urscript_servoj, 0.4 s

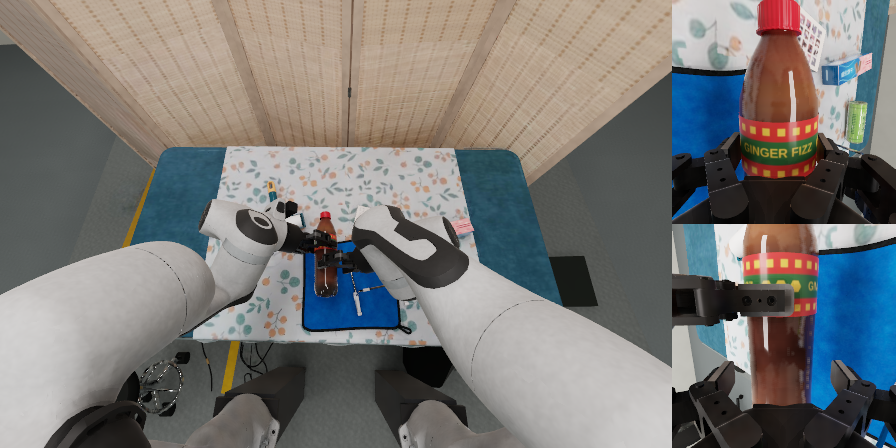R joints 44 1 -22 -147 73 135 -87, 393 24 156, -5 70 -71, 4 -71 -70, 85. L joints -5 7 -5 -142 -70 134 -1, 454 50 141, 3 -70 -71, 4 -71 70, 62. Camera 221 -1 863, 39 3 -92, 3 -100 -2
servoj([0.7652, 0.0171, -0.3856, -2.5575, 1.2822, 2.3610, -1.5230]) # right
rq_move(0) # right
servoj([-0.0877, 0.1147, -0.0875, -2.4721, -1.2227, 2.3322, -0.0088]) # left
rq_move(69) # left

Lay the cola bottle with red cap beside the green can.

servoj([0.7788, 0.0747, -0.3608, -2.5360, 1.3804, 2.3767, -1.5832]) # right
rq_move(120) # right
rq_move(188) # left
